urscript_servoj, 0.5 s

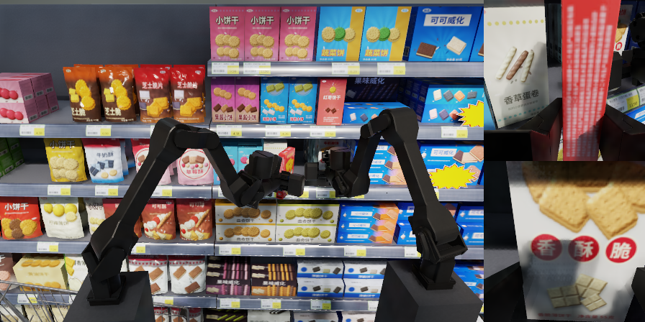R joints 18 128 49 69 24 3, 508 -270 53, 98 -11 -15, -11 -99 3, 74. L joints -57 128 64 54 -24 -5, 370 -77 92, 83 -54 -15, -54 -84 1, 18. Camera -554 105 538, 92 -5 -39, -6 -100 0
servoj([0.3147, 2.2396, 0.8576, 1.2116, 0.4202, 0.0458]) # right
rq_move(35) # right
servoj([-0.9909, 2.2300, 1.1241, 0.9428, -0.4106, -0.0788]) # left
rq_move(201) # left

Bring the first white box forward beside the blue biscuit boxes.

servoj([0.3467, 2.1671, 0.6645, 1.3306, 0.4435, 0.0524]) # right
rq_move(41) # right
rq_move(216) # left
